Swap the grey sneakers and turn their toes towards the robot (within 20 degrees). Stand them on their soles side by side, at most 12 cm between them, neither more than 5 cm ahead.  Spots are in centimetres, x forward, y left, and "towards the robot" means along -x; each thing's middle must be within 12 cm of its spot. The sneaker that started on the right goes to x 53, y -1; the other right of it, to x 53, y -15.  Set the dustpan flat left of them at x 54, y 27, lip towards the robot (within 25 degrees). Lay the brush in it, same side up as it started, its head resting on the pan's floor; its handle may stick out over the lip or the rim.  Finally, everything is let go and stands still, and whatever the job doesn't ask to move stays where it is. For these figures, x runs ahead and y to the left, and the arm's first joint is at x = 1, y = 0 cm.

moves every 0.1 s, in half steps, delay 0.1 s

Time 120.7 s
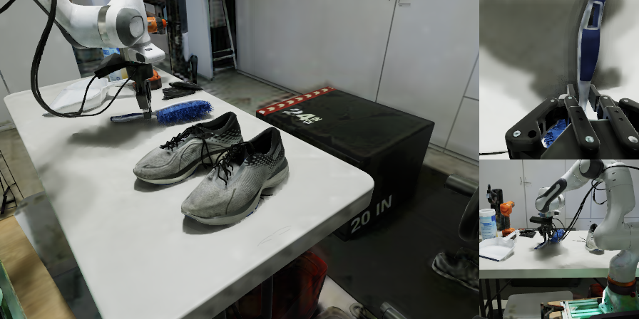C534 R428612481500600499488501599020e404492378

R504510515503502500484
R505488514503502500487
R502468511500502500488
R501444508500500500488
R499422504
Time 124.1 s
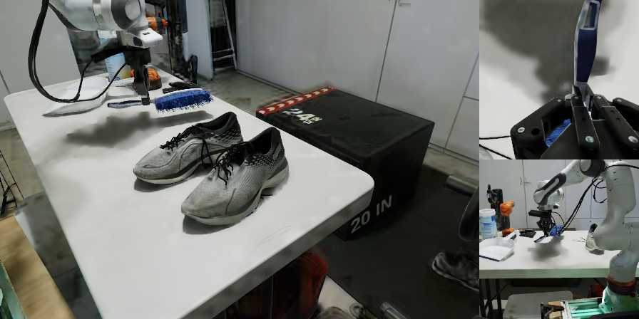C534 R427602483500600500488500599011e401489376

R443418512501480498490
R427424511498476499490
R419438505496476499490
R413462503494476498490
R412480504494476498490
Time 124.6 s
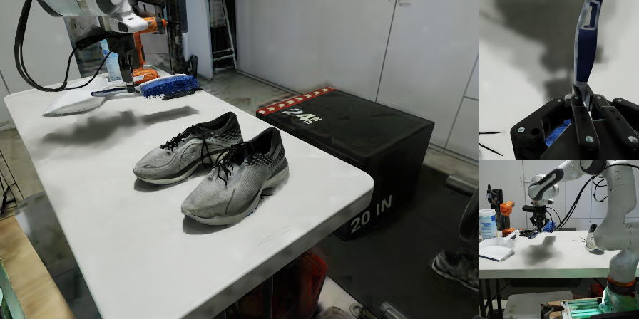C534 R415592488499600503476497597011e397487374

R411490506494476498490
R412494504495474496490
R415494504495474496490
R416496505494474495490
R419498505495474494490
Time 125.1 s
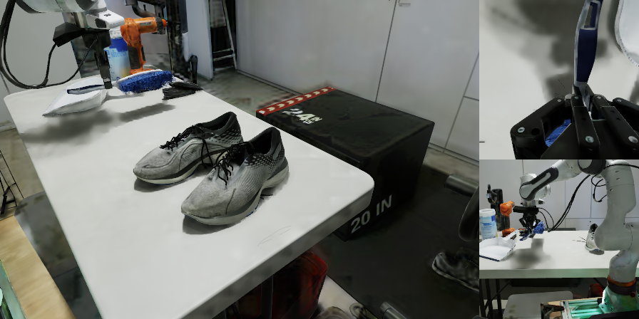C534 R397591491498600503462497593011e393486376

R420500507495474494490
R420500510495474494490
R423500513495474494490
R424500515496474492490
R424498521496474492490
